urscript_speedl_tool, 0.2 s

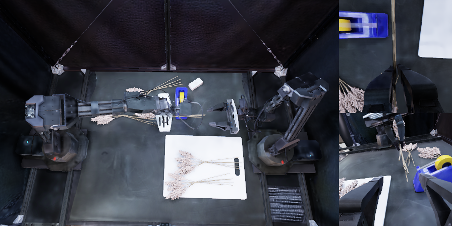R 173 851 294, -100 -2 -1, -1 13 99, 54. L -11 853 295, 23 96 13, 4 12 -99, 2. Camera 971, 0 94 34, 100 0 0

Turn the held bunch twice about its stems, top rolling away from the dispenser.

speedl(in_tool([-0.002, -0.001, -0.003, 0.00, 0.00, 3.54]), a=5) # right
rq_move(1) # right
speedl(in_tool([0.002, 0.012, 0.000, 1.47, 0.01, 0.46]), a=5) # left
rq_move(255) # left
